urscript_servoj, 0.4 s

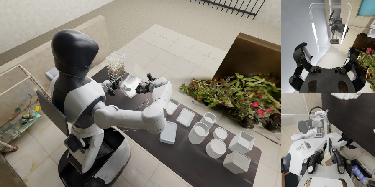R joints -117 31 114 -103 76 -6 68, 337 -179 372, -16 80 -58, 10 -57 -82, 5. L joints 80 -84 -59 -97 146 21 52, 325 -85 379, 14 -80 58, 10 -57 -82, 120. Camera -189 -639 1263, 46 37 -80, 62 -78 0
servoj([-2.0459, 0.5451, 1.9938, -1.8011, 1.3320, -0.1035, 1.1871]) # right
rq_move(244) # right
servoj([1.4029, -1.4678, -1.0306, -1.6850, 2.5499, 0.3598, 0.9039]) # left
rq_move(1) # left

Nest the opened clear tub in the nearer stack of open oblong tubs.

servoj([-2.0351, 0.5359, 1.9850, -1.7888, 1.3311, -0.0899, 1.1844]) # right
rq_move(255) # right
rq_move(0) # left
